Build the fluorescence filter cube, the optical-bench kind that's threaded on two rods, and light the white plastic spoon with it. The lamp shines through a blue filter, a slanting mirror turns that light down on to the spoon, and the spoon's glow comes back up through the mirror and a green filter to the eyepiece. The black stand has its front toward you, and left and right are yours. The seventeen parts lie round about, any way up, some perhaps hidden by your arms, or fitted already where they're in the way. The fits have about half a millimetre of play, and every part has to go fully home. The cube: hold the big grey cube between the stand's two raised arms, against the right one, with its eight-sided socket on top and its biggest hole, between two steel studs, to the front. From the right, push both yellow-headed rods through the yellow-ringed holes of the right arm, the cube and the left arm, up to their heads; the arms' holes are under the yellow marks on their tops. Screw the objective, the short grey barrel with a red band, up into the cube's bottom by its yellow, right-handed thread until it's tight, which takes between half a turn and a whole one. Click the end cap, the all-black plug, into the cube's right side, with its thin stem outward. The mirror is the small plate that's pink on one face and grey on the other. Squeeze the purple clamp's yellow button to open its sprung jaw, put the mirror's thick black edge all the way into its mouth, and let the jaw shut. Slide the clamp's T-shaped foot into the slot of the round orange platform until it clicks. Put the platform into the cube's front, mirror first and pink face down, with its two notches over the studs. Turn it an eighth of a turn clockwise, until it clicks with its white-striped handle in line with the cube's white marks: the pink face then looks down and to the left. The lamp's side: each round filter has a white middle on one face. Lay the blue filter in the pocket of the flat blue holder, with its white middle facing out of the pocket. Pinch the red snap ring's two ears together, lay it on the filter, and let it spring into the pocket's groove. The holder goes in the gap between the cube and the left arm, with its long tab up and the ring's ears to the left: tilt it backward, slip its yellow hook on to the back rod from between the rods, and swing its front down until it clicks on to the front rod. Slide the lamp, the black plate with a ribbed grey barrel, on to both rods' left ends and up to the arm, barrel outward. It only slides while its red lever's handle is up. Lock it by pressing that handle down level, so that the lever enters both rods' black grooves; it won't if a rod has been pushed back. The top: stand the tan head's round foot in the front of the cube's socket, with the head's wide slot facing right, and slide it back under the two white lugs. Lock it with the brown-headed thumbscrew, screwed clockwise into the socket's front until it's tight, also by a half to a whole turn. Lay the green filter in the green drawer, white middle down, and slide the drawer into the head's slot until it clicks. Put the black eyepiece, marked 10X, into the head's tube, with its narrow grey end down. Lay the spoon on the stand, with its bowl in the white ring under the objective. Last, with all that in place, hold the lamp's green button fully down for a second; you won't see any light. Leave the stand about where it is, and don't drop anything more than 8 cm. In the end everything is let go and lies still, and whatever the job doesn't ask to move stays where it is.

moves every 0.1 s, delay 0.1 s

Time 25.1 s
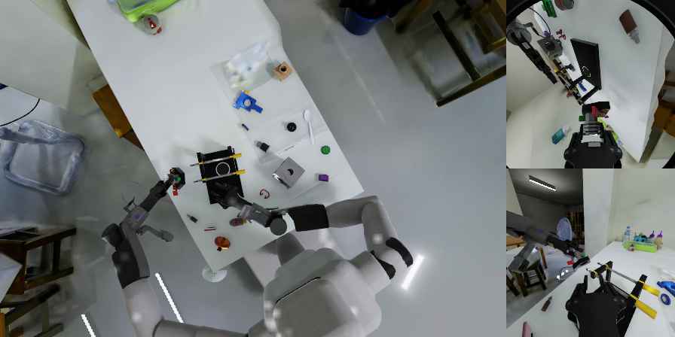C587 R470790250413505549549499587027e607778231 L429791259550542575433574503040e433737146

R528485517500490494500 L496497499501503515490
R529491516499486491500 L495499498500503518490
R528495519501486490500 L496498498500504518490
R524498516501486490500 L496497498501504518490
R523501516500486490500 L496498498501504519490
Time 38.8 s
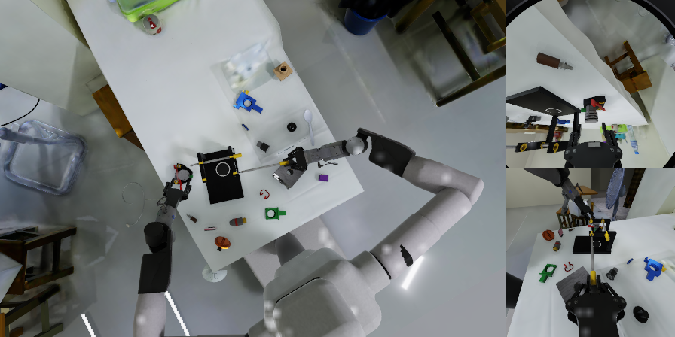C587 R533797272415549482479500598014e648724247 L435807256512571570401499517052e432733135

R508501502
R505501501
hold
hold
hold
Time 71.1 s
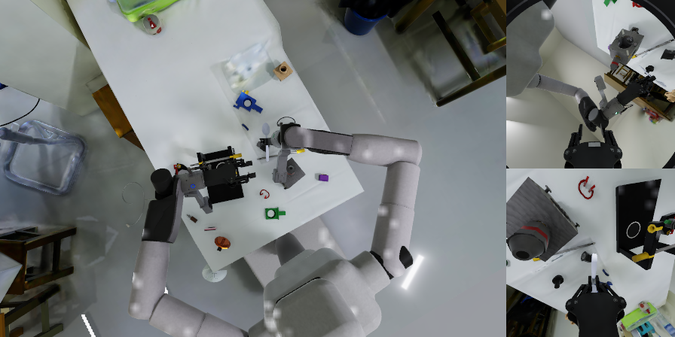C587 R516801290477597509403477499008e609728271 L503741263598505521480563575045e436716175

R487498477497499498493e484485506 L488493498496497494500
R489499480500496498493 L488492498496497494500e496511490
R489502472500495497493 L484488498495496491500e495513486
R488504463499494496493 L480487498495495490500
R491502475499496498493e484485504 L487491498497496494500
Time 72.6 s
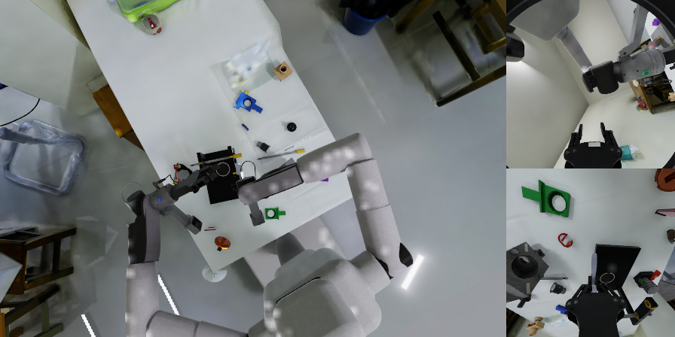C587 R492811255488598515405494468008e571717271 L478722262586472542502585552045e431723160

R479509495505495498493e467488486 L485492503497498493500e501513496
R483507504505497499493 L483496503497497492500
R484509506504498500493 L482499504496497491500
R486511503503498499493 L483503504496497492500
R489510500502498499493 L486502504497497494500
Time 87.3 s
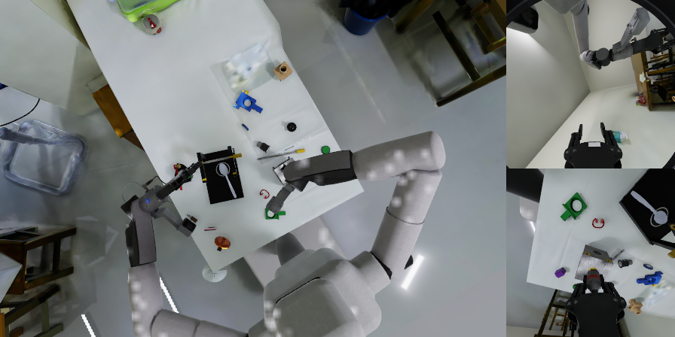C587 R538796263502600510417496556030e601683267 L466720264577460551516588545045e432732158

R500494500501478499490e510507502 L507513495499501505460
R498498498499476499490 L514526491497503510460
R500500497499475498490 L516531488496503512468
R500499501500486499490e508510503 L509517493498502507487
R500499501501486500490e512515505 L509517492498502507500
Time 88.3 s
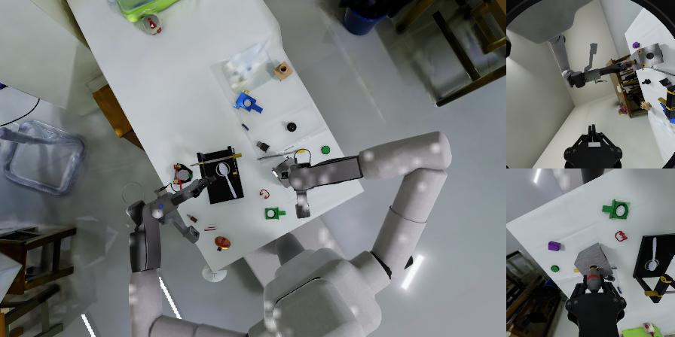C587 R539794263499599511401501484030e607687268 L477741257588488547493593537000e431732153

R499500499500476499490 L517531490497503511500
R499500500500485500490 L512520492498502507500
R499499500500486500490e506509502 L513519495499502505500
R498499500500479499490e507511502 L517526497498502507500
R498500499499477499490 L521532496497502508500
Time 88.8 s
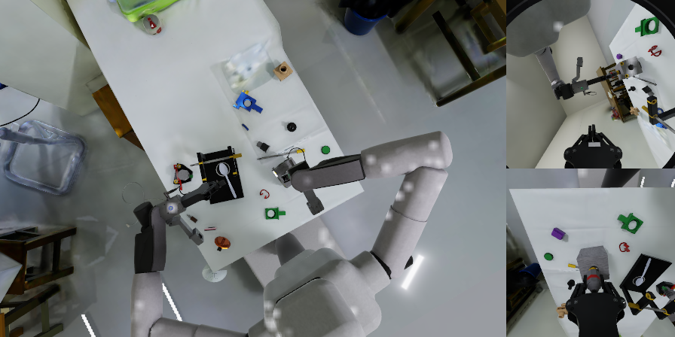C587 R539794263498599511414504450030e609690268 L484753254590503544480592534000e431732151

R498500499499485500490 L515520497499502505500
R498500500500485500490 L515521498499502504500
R498500500500479500490 L519526500498502505500
R499499499500476499490e507512502 L523531499497502506500
R499499499499484500490e507514502 L516520499499502504500
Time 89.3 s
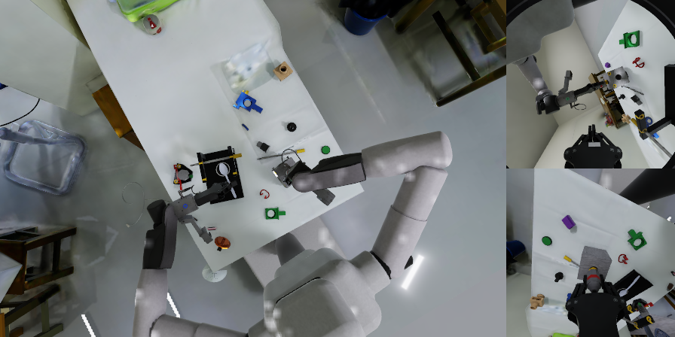C587 R539794263496599510439505421030e610692269 L492767254590515541471590532000e432734153

R498501498499485500490 L516520499499502503500
R498500499500479499490 L519526501498502505500
R498500499499477499490 L523532499498502506500
R498500499499485500490 L516520499499501504500
R499500498499485500490 L516521499498502504500
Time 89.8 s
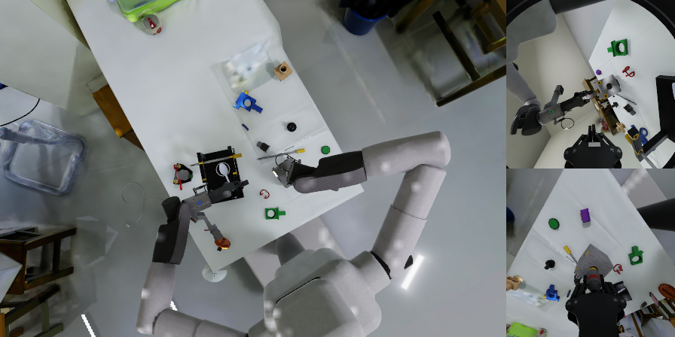C587 R538794263496600508471506405030e612696270 L501779254589524538463588531000e434737157

R499500498499478499490 L519526501499502505500
R499500498499476499490e502507501 L523531500498502505500
R499501497499486500490e499498500 L515521499498501504500
R500500498499485499490 L515520499499501504500
R499499499500478499490 L519526500499502505500
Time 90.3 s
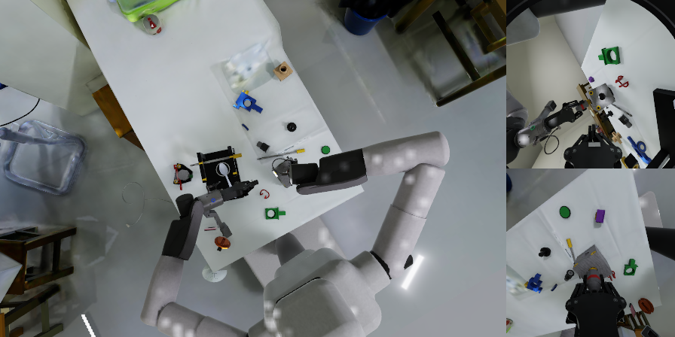C587 R538795263495600506505506400030e613698270 L509791255587532536456585529000e436741161

R500498499500477498490e492479497 L523530498498503505500
R500498498500484499490e490474496 L516521500498501504500
R500497501501486499490 L512517500499501503500
R499498500500486499490 L512515500499501503500
R499499499500488499490 L512516499499501503500
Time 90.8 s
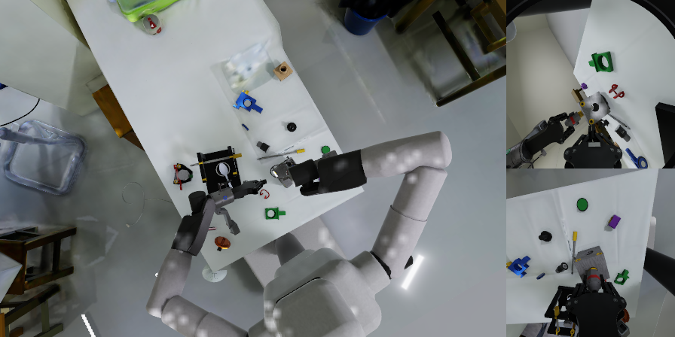C587 R538795263496600504537505407030e609690268 L517802255585540533450582529000e439744165

R499499501500490500490 L510512499499501502500
R499498500500492500490 L507511499
R500498500500494500490 L505508500499501502500
R499499499500494500490 L505508500
R499499499500495500490e503505501 L505506500e503506500
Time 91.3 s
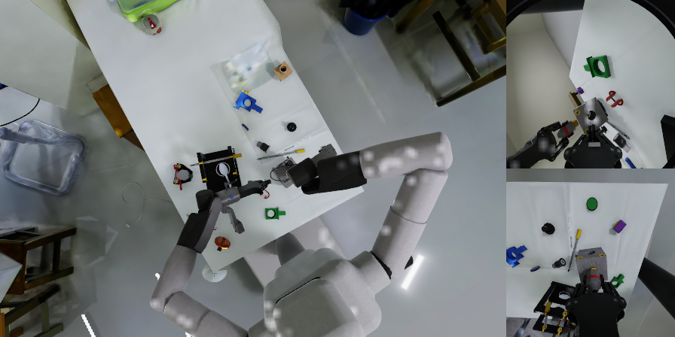C587 R538795263496600504551505414030e607686267 L521807255584544531448580528000e441746168

R499499499500495500490e505507502 L504506499500500501500e503506499
R499500496499495501490 L504505500
R499500496499496501490 L504504500
R500500498 L502502500
hold
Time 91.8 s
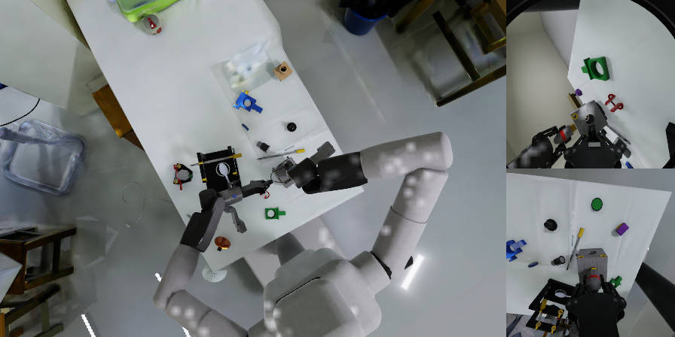C587 R538794263496600504557505418030e608687268 L523810255584545531447580528000e443748168

hold
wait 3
R499500499500499500490 L503500498
R499500499500497500490 L505499497
R499500499500497500490 L506499496
R500500500500497500490 L506499496
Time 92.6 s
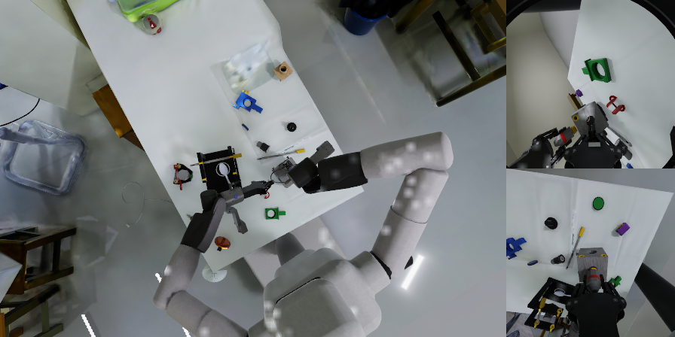C587 R538794263495600503559505419030e608687267 L524810255584545531447580528000e443748168

R500500499500497500490e503505501 L506499496
R501500499500497499490e503505502 L506498496
R500501498499497500490 L506498497
R500501499499497500490 L506498497
R501501499500497500490 L506498497
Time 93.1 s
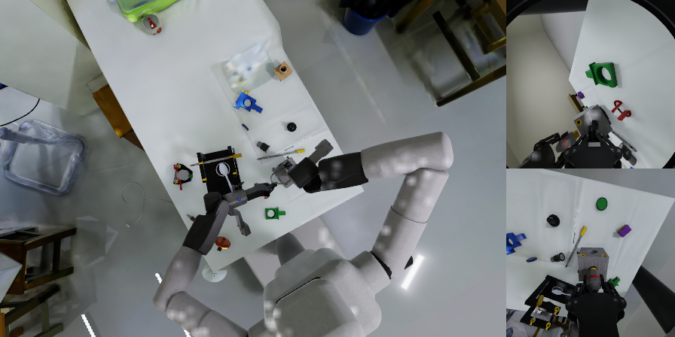C587 R538794263495600503564505423030e608687268 L527810253584545531447580528000e442749166

R500500500500497500490 L506498497
R500500500500497500490 L506498497
R500500500500497500490 L506498497
R500500500500497500490 L506498497
L504498498
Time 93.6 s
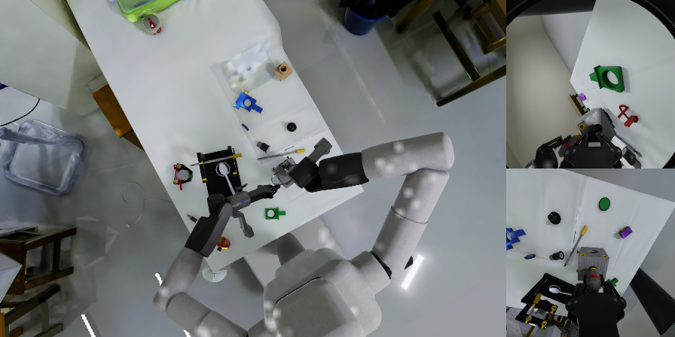C587 R538794263495600502568505426030e608687267 L530810251584545531447580528000e442749166

R500500500500495500490 L504498499
R500501500500492500490 L505498501
R500501500501491500490 L507498502
R500500500501491500490 L508498502
R501500499500494499490 L506498501
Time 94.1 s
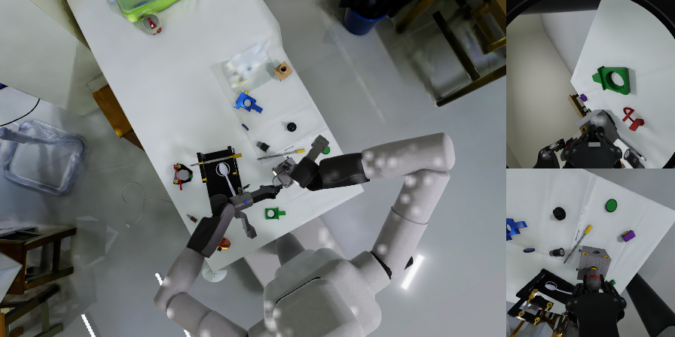C587 R538795263494600502576506435030e608685267 L532809251584545531447580528000e443750166

R501501499500490500490 L503498500
R500501500500484500490 L501499501
R501504500500491500490
R500506501
R500507500e492497500
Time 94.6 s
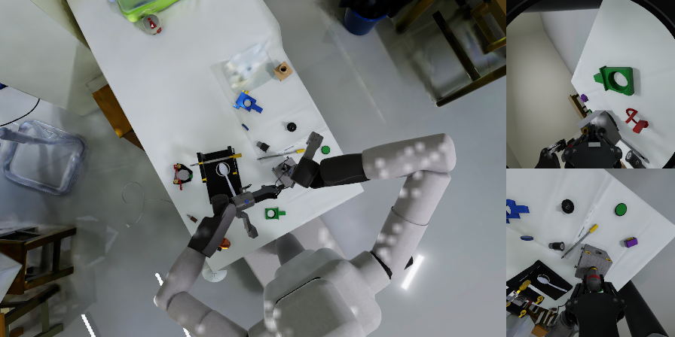C587 R538795262494600501585506448030e607684266 L533809251584545531447580528000e443750166

R500505500e493496500
hold
hold
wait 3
R500502500500500499490
R500503500
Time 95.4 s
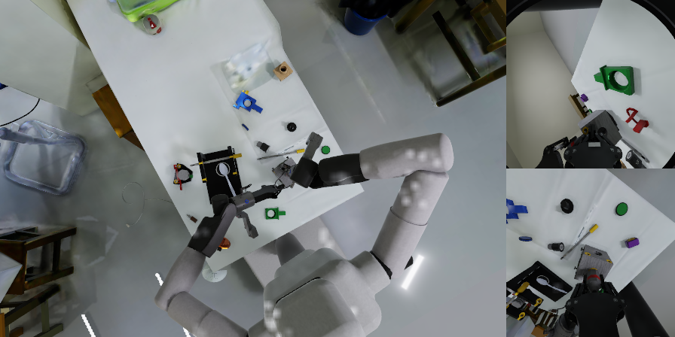C587 R538797263494600502585506448030e606683266 L533809251584545531447580528000e443750166

R500504500
R500505500
R500503500
R500501500500508500490
R501499500500516501490
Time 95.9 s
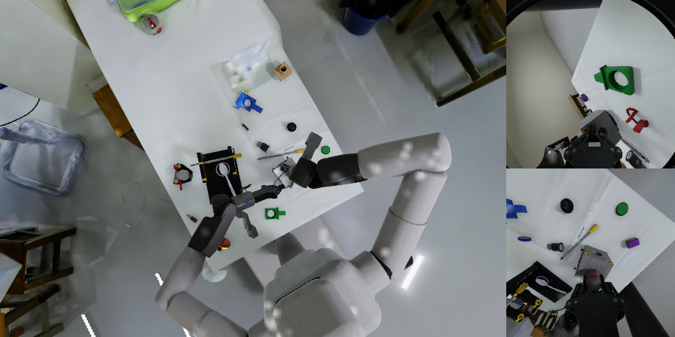C587 R538797263495600502584506446030e605684267 L533809251584545531447580528000e443750166

R500498500500519501490
R499500499499519502490
R499503499499518502490
R500505499499518501490
R500505498499518501490
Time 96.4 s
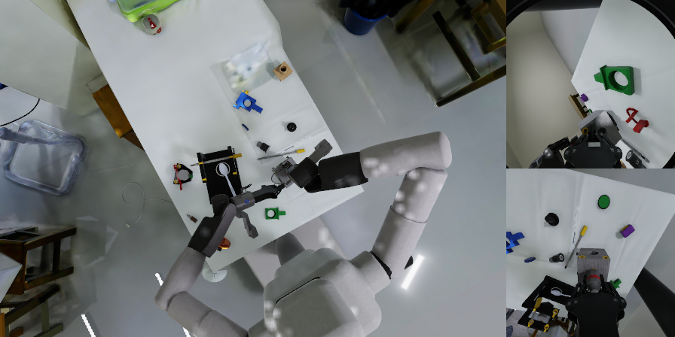C587 R538797263494600503561506421030e608688268 L533809251584545531447580528000e443750166

R499504499499519502490e511524505
R500502499499519502490e511523504
R501501499499518501490
R501499499499518501490
R500500499499519502490
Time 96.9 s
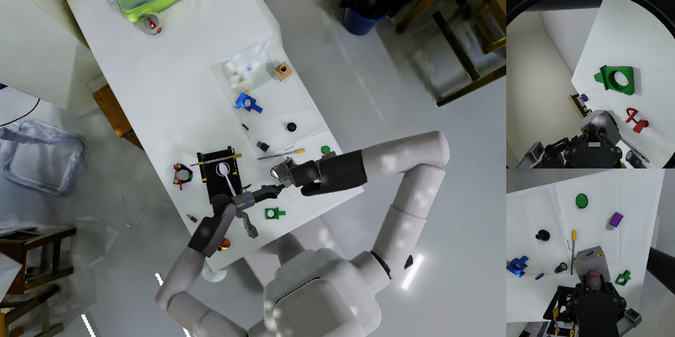C587 R538797263493600505531507405030e612697270 L533809251584545531447580528000e443750166

R499503499499527502490e502506501
R499504500498535502490e495490500
R500503501498542502490
R503501500498547501490
R507499500498548500490e498488498
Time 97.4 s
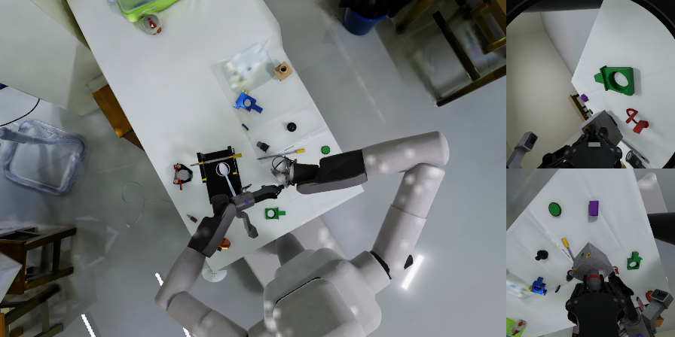C587 R536798263490599506481504402030e613699270 L533809251584545531447580528000e443750166

R507498500498546500490
R503500500499539501490
R500502500500537502490
R500504499499537502490
R501504498498537502490
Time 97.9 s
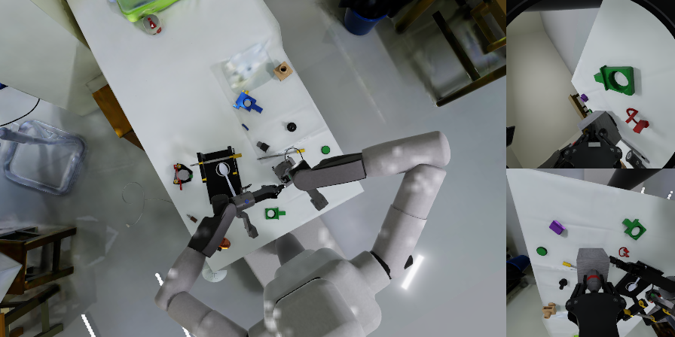C587 R537798263494599510416500446030e612697270 L533809251584545531447580528000e443750166

R500503498499538502490
R501503498498538502490
R501502498498537503490
R501500498498537503490
R500500498498537502490
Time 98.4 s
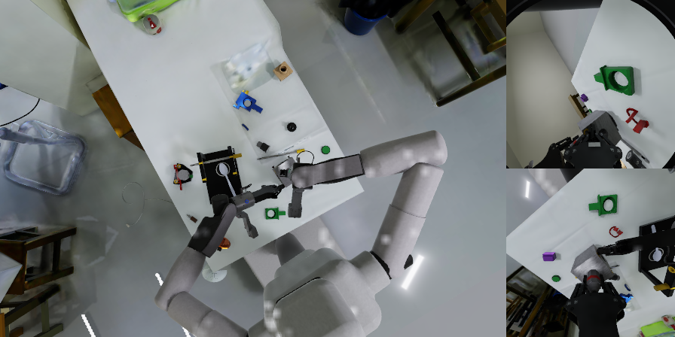C587 R538798263497599511401496514030e612700270 L533809251584545531447580528000e443750166

R499502498498537502490e496507502
R498504499499538503490e497511503
R498503500499538503490
R499502498498537503490
R499501498498537503490
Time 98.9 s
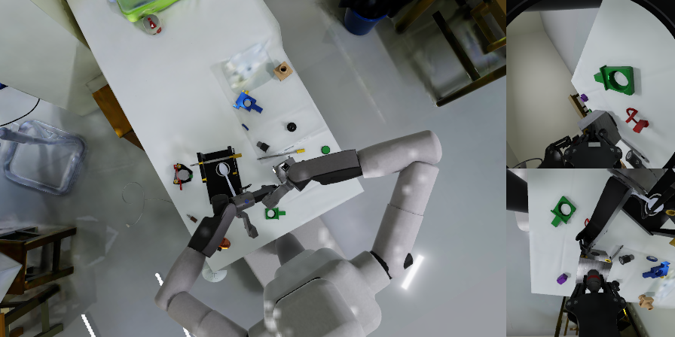C587 R538799263500600509435493576030e611704271 L533809251584545531447580528000e443750166

R500502497499521501490
R502500500500509499490e493488500
R502498499
R501499499
hold
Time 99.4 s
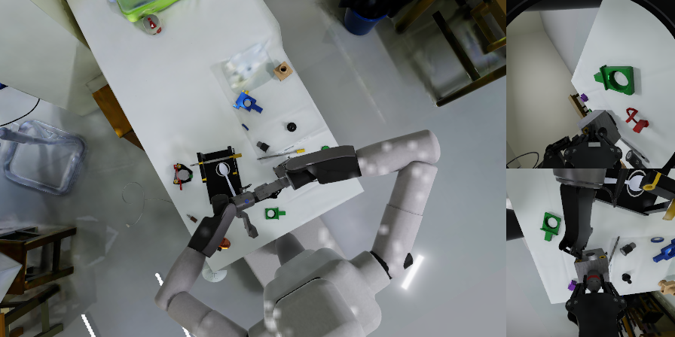C587 R538799263501600508457493590030e610704272 L533809251584545531447580528000e443750166

R500500500
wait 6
L489494491498500500500
L478488483496499499500
L473488484497498498500
Re495487499 L481487488492496495500
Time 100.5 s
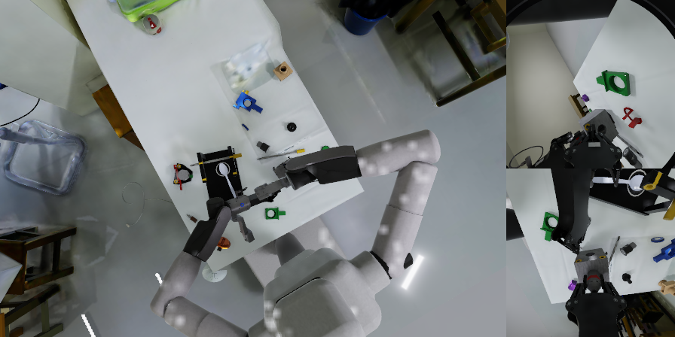C587 R538799263501600508457493590030e610703272 L528806247584545530448582525000e440748162

Re493483499 L488486490486494492500
L491485492485494491500
L491486492485494491500
R499485500 L492489493487495493540
R497470501500498501490e502467491 L493492494490496494540
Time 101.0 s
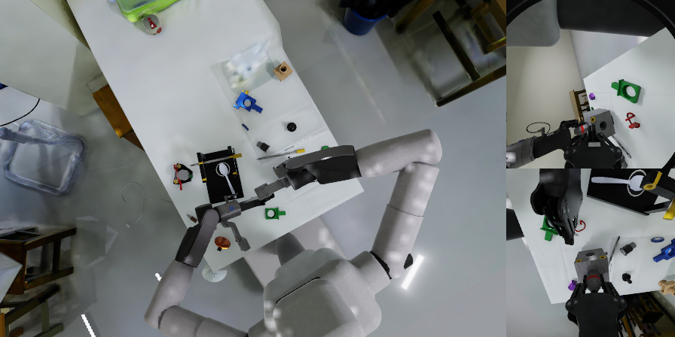C587 R538798262501600508457494590030e609698271 L523798242588538528460592499004e437745156

R495461502501497503490e504460487 L493492495491496494540
R497472505502498502490 L495495497494498497540
R490479505502493506490 L494493495491497496529
R485481504502488511490 L493488493486495492515
R483479506502486513490 L491488491485494491500
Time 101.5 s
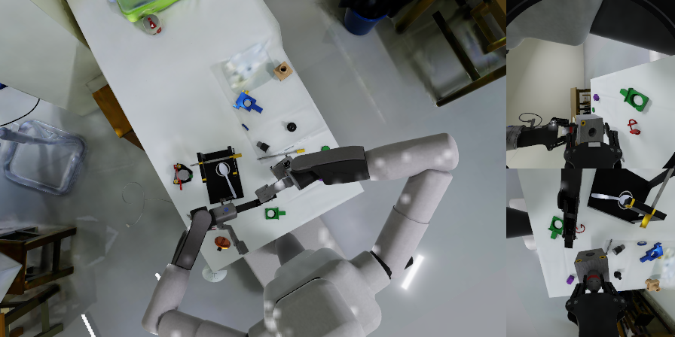C587 R535785263493599508449489586030e612688266 L521793240590533528471594480068e436743153

R483480507502486513490 L491488490485494491500
R483480510504488514490 L491488490484495492500
R483481511504489515490 L491488490484495492500
R484482512505490516490e530523493 L491487490485495491500
R485483514505491516490e530528493 L491488490485494491500
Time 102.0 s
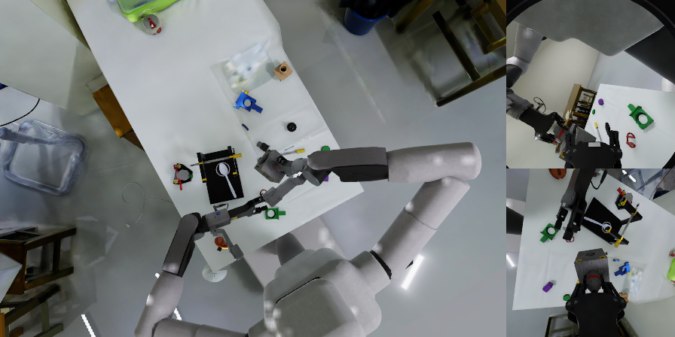C587 R525775268466593510435469570030e624689262 L517785236592525529492587452069e433737148

R485485512505491516490 L491488491485494492500
R487487513506491516490 L491487490485495492500
R489488513507492516490 L491487490485495491500
R492491511507493515490 L491488491484494491500
R493493508508493515490e522528487 L491488491484494492500
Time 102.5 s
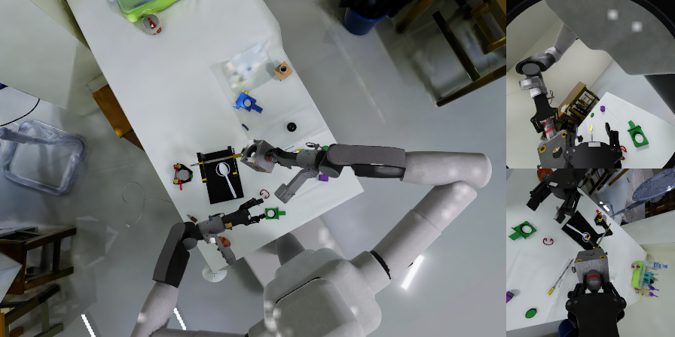C587 R518767275439578513438442552030e637700257 L513777231593517533512570430069e431731142

R495495506508492515490e521528486 L491487490485494492500
R498497501507492515490 L492486490485494491500e500493479
R501499500507492514490 L492487490484495491500e501494479
R503500495508491514490 L492486491485494491500
R505501493508491513490 L491486491485494491500
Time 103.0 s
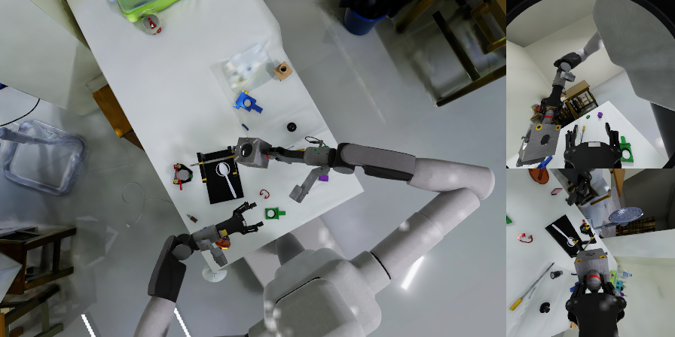C587 R515764277418556512450419531030e646711250 L508770227591512539531544415069e430726133

R509503487507490512490 L492486491484494491500
R511503484508489512490 L492487491485494491500
R514504479507488511490 L495492494492497495500
R515505476506487510490 L498499497
R517504473505487510490
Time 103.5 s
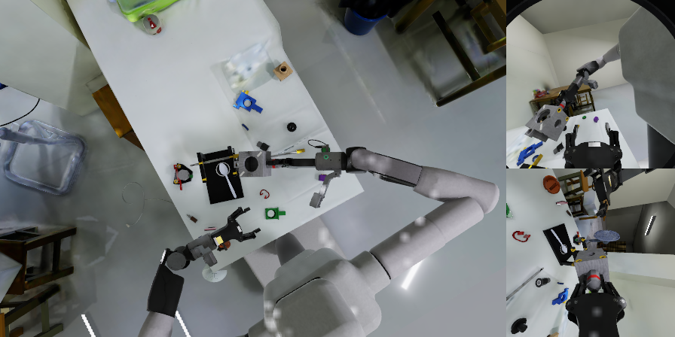C587 R519764267406535499465406506030e653716242 L505764224589509545542520412069e431722125

R519503471504487508490
R514503480502491505490e505496493
R514500481501492505490e504494494
R518501472500489504490
R519501471500490504490
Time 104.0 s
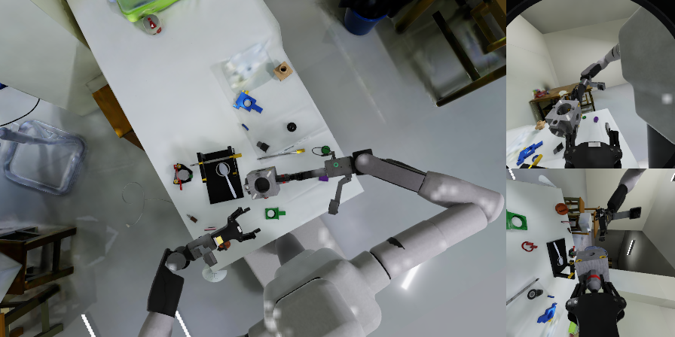C587 R527764254405523480478403493030e656717236 L505764224589509545542520412069e431722125

R510498486500495503490
R509497488499496502490
R511495486499495502490
R510495487499496502490
R508495489500496502490
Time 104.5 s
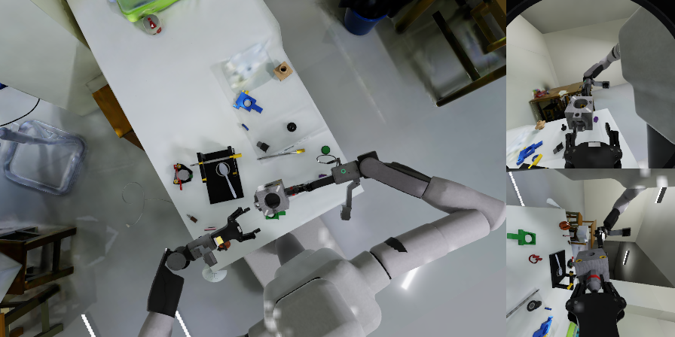C587 R534764245407519469483402491030e659717231 L505764224589509544542520412069e431722125

R506496491500497501490
R505496493500498501490
R504496493500498501490e501495498
R504496494499498501490e500495500
R504498493499498501490
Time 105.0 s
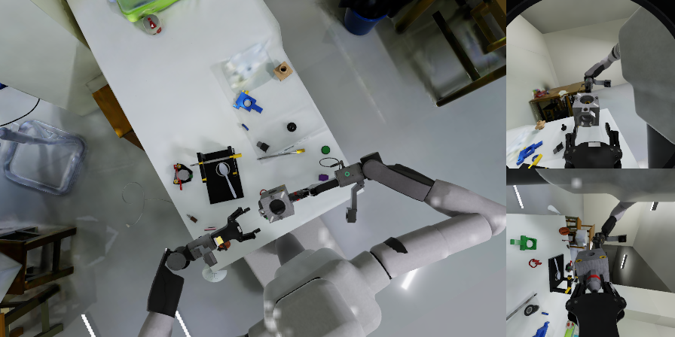C587 R537762241408518465485402490030e660717228 L505764224589509544542520412069e431722125

R504498493499498501490
R503498495
R501498498
hold
hold
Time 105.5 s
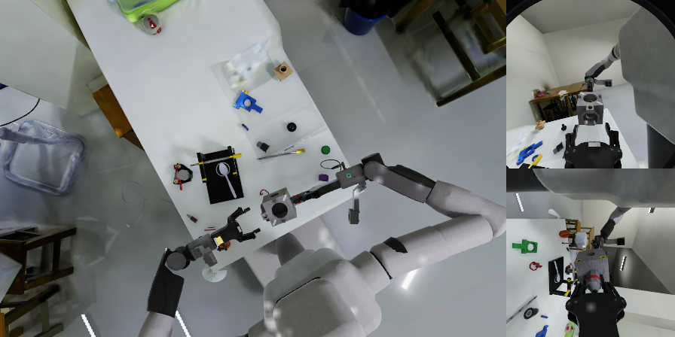C587 R538762239409517463486402490030e660717228 L505764224589509544542520412069e431722125

hold
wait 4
L508501505499501499500
L514502509
L516501510
L513502507500502499500
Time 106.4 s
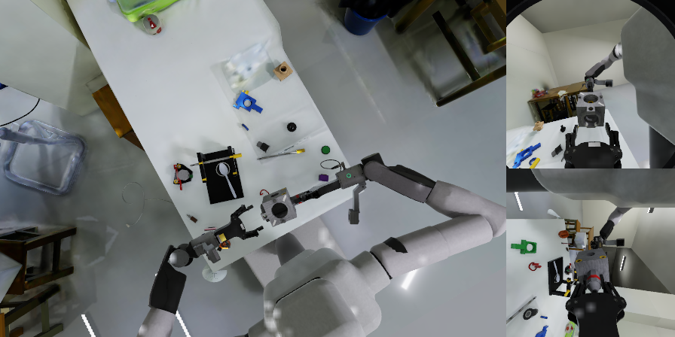C587 R538761239409517463486401490030e660717228 L508765226589509544542519411069e431723128

L511501505
L508501505
L507500504
L507500504
L507500504
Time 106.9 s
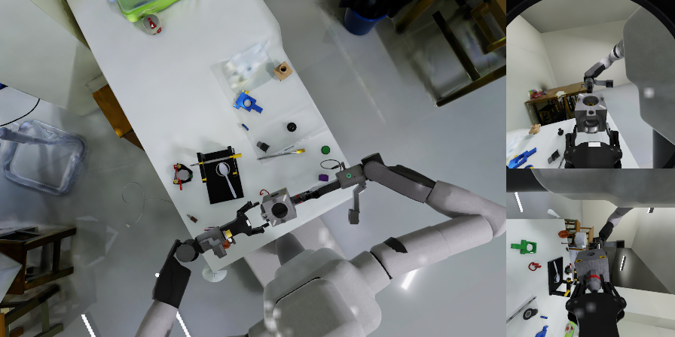C587 R538761239409517463486401490030e660717228 L513765228590508542540518410069e430724132

L507500504
L506499503
L503499501500500500460
L501499500500500500460
L500499501500500500460
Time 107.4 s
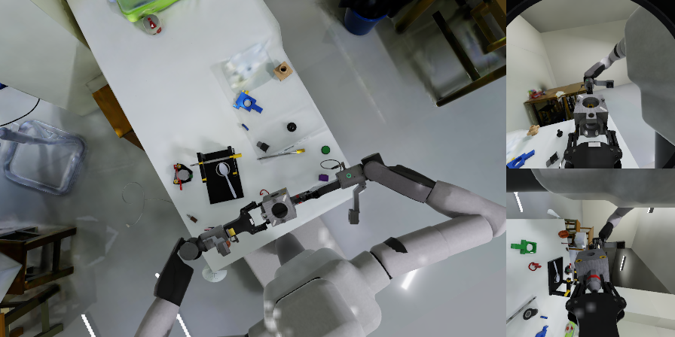C587 R538761239409517463486401490030e660717228 L515765229590508542540518410057e430725134

L500499501500500500460
L500499501500500500460
L500499501500500500460
L500499501
hold
L500500500
hold
R500501500495500498490
R500501499490501496490
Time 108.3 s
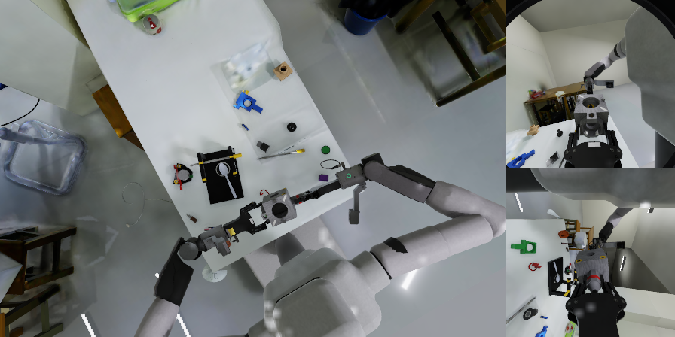C587 R538761239409517463485401492030e660717228 L515765230590509542540518410056e430725134

R500501499488502495490
R501501499488502495490
R501500498488502495490
R501500498488502495490
R501501498488501495490
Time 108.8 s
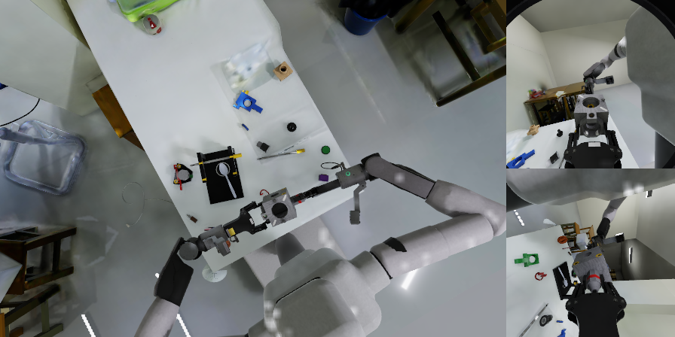C587 R538761239408517463477403513032e660716228 L515765230590509542540518410056e430725134

R500501498488501495490
R500501498493501497490
R501500498
R501500498
R500500498
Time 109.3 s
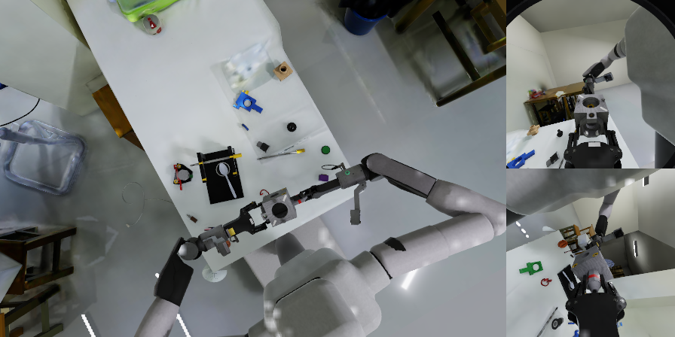C587 R538761239408517463473407525032e660715229 L515765230590509542540518410056e430725134

R500500498
R500500498
R500500498
R500500498
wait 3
R500500499500499500516
R500499499500500500516
R500500500500500500513
R500503503
R515499501
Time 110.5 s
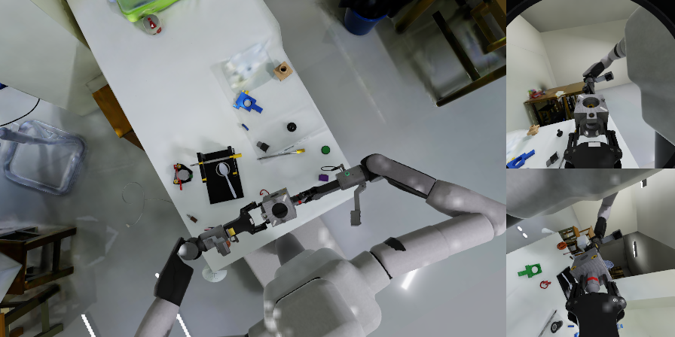C587 R538760238409516462473407526046e660715227 L515765230590509542540518410056e430725134

R529494499
R535492500
R522497502
R521500505498502498500e502487488
R527498505495501498500e501482490
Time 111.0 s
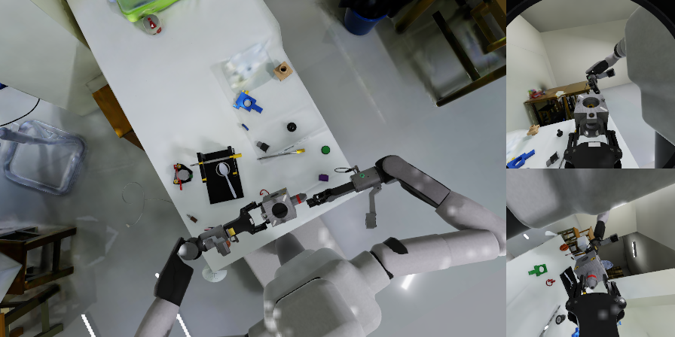C587 R549756236409515462474407526046e663713217 L515765230590509542540518410056e430725134

R510511514490503496500
R488521521487505495500
R484520515490502496500
R484520515490501496481 L496499502502503505490
R480522520487503496481 L491498504505507511490
